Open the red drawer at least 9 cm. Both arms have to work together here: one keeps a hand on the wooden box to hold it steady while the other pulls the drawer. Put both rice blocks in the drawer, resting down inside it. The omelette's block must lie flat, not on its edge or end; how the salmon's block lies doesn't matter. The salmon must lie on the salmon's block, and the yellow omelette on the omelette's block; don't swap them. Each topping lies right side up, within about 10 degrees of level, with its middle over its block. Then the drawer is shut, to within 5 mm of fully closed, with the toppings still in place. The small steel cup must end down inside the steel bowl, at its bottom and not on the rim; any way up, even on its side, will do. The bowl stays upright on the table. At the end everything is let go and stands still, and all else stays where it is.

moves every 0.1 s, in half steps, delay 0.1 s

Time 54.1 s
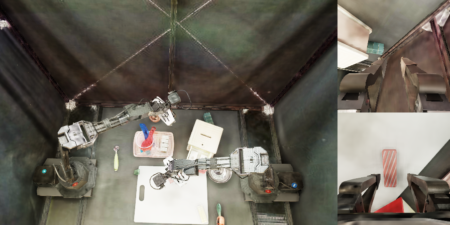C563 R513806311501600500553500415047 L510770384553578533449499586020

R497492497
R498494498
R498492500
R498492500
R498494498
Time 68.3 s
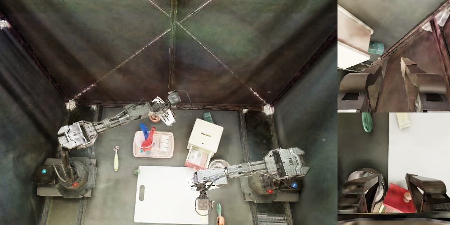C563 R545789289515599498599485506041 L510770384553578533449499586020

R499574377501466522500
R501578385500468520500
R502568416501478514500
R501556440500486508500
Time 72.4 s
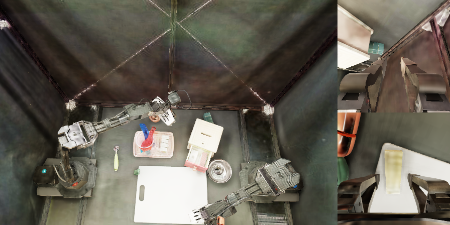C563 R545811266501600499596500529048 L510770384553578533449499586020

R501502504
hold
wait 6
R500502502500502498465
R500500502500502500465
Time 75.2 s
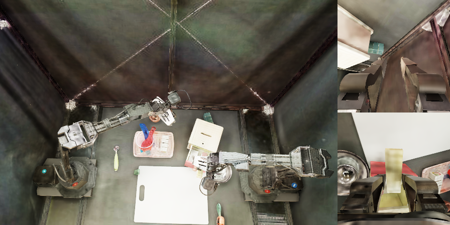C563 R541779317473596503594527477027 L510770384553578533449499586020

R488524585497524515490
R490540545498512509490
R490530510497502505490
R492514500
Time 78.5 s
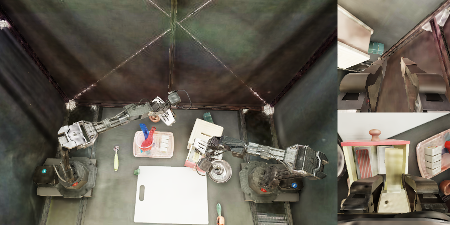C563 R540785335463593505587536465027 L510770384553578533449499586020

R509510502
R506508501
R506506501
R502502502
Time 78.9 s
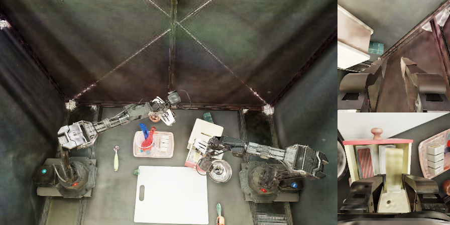C563 R541786335465593505587535465027 L510770384553578533449499586020

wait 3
R500500498
R496500493
R496500493504500499490
R496500493508500498490
R496498493510500498490
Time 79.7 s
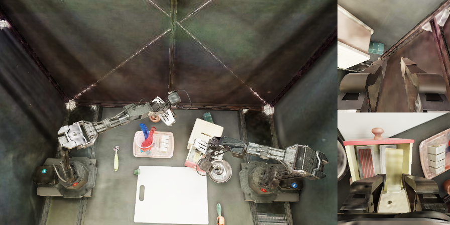C563 R541787335466594507587534464027 L510770384553578533449499586020

R499498494512498497490
R497496495508498498490
R497496495
R497496495
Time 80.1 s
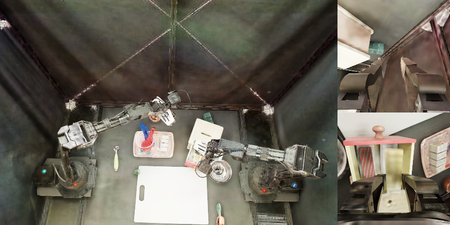C563 R541787335468594511588534466027 L510770384553578533449499586020

R495494495
R495494495
R497496495
R497496497
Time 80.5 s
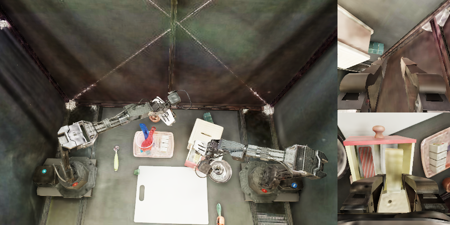C563 R541787335468594511588534466027 L510770384553578533449499586020

R497498495
R497498497
hold
hold
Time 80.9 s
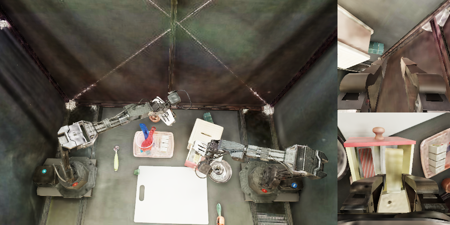C563 R541787334467594511588534467027 L510770384553578533449499586020

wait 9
R500512500
R498526500
R502542500
R506554499
R504558501
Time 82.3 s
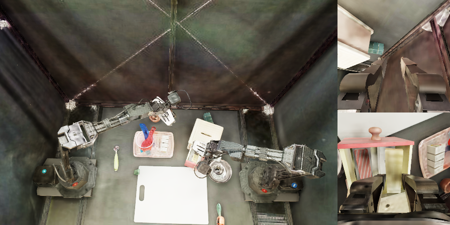C563 R539790335465593512587537467027 L510770384553578533449499586020

R499558504
R499556504
R499554506
R505538505
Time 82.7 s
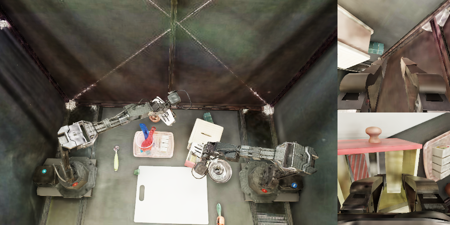C563 R537797336465593512587537466027 L510770384553578533449499586020

R511524502
R515516501
R515514501
R515516501
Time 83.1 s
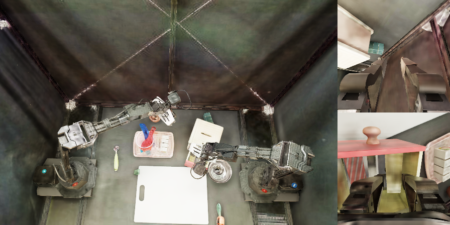C563 R536799336465593511587536467027 L510770384553578533449499586020

R510510500
R506506501
R502502502
hold
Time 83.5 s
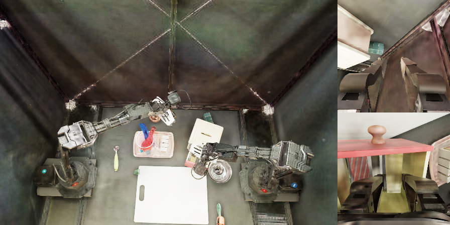C563 R538801336467594511588535467027 L510770384553578533449499586020

hold
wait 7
R500500502500500500514
R502500500500500500510
R500500500500500500507
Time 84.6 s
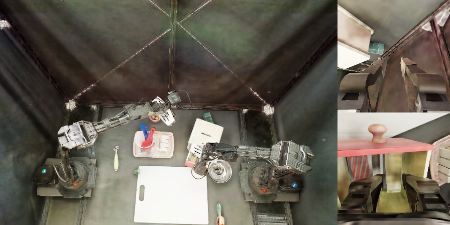C563 R538801336467594511588535467033 L510770384553578533449499586020

hold
hold
hold
R504486499 L518504496500502498500
R509472496 L534506495502504498500
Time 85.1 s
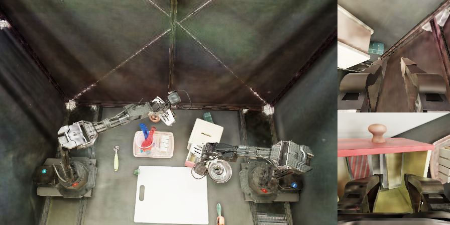C563 R538801336467594511588535467037 L510770384554578533449499586020

R510442492 L569518487502508498500
R511420485 L595524477502512498500
R504402470498500490500 L615530466500514498500
R497394458493500479500 L625530464500514498500
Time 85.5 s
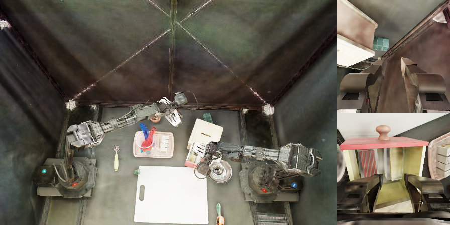C563 R542790334471595510588531465037 L524772382557576531453499588020

R486412438485498460500 L620530467500514498500
R482432430480498449500 L612530471502514498500
R483476444485498458500 L587520475502510498500
R487508460490498475500 L563516480500508500500
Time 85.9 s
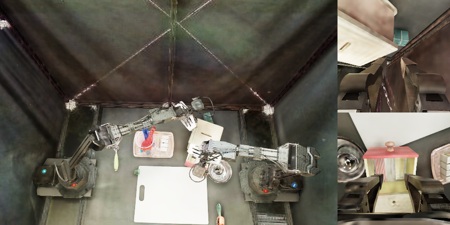C563 R541780324497600501593503464037 L543777378560575527459500591020

R487512480496498491500 L534508488
R490502490 L517502492
R490496494 L507500494
R490494494 L506500492
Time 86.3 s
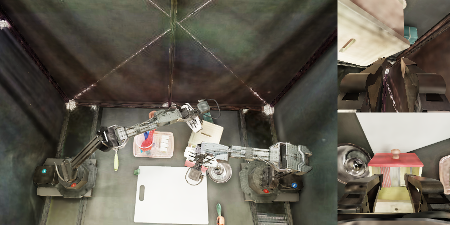C563 R540782322502600499593498464037 L547778378560575526461500592020

R489492496 L503502495
R491492496 L505500493
R493496495 L505500493
R495496497 L503500495
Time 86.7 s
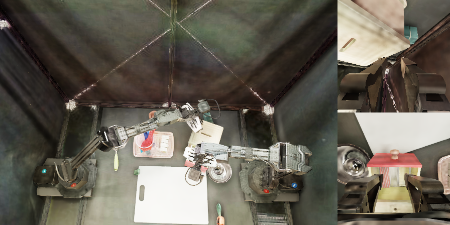C563 R540781322501600499593499464037 L547778377560575526461500592020

L501502496
L500498500
hold
hold
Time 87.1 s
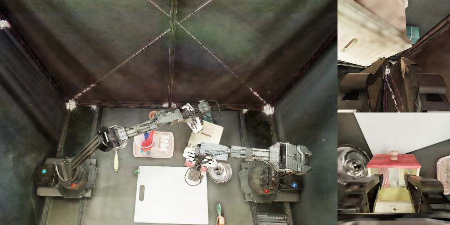C563 R539781321501600499593499464037 L548778377561575525461500592020

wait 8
R495506489517500494500 L500512502
R493510477534500488500 L500524498
R484520456558498477500 L500534498
R480526447574494471500 L500542498
R486548466579494470500 L500542498
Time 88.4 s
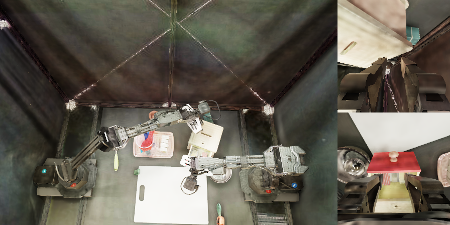C563 R537784315513595528592499461037 L548781377561575526461500592020

R493568487575492471500 L498544498
R505572521560496476500 L497532497
R511562539545496482500 L495530497
R514536552526498490500 L491530498499500506500
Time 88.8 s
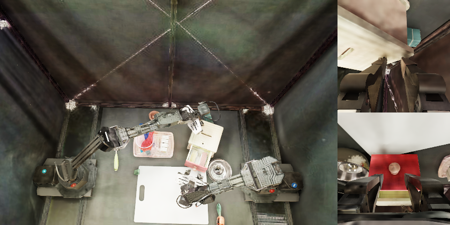C563 R536794314523577559593500463037 L549783377563573526461500592020

R521516557513498493500 L491528496499500506500
R526506562505500497500 L491530496499500506500
R530502569 L491530496497500507500
R531494575 L491530496497500507500
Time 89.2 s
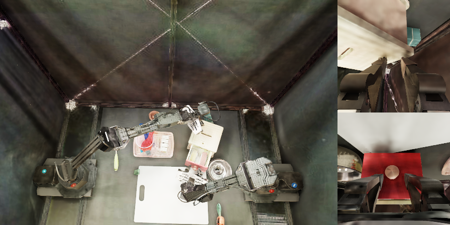C563 R539798321525572565593501464037 L549783377563573527462499592020

R534492578 L492528494497500507500
R532492579 L491530496497500507500
R533494575 L491530496497500507500
R530494569 L491528496497500507500
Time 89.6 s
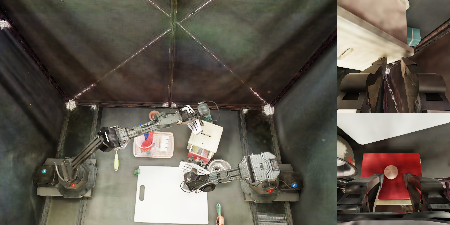C563 R543798333525572565593501463037 L549783377563573527462499592020

R530494563 L491530496497500507500
R527494556 L491528496497500507500
R525494550 L491528496497500507500
R520496534 L491530496497500507500
